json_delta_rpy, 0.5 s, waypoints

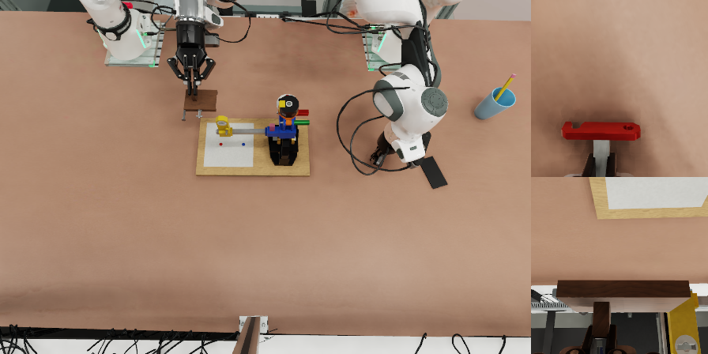R 355 -184 251, 86 -1 -51, 2 100 2, 12. L 452 401 17, -1 -2 -100, 90 -44 1, 12. Camera 840 27 936, -32 0 -95, -1 100 0

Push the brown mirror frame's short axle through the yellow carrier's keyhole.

{"right": {"position": {"x": -17.7, "y": 62.6, "z": 35.1}, "rotation": {"roll": 0.5, "pitch": -1.8, "yaw": 0.7}, "grip": 0.00}, "left": {"position": {"x": -0.1, "y": 0.1, "z": 0.1}, "rotation": {"roll": 0.0, "pitch": 0.0, "yaw": -0.1}, "grip": 0.00}}
